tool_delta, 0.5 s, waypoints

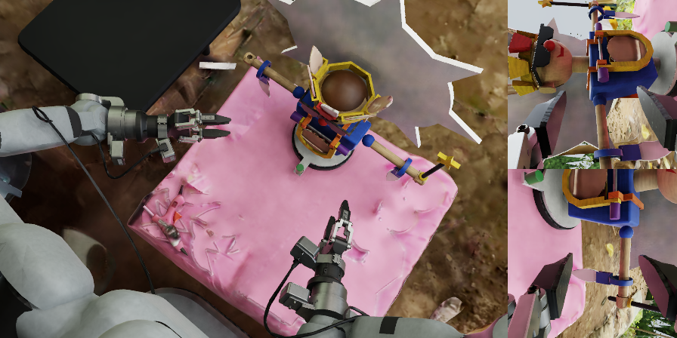R 172 1059 193, 24 47 85, 29 -87 39, 59. L -59 1082 385, 100 8 3, -7 99 -10, 60. Camera 1275, 0 97 26, 100 0 0

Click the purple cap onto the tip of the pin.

R495494486501500500501 L505499487500500500501
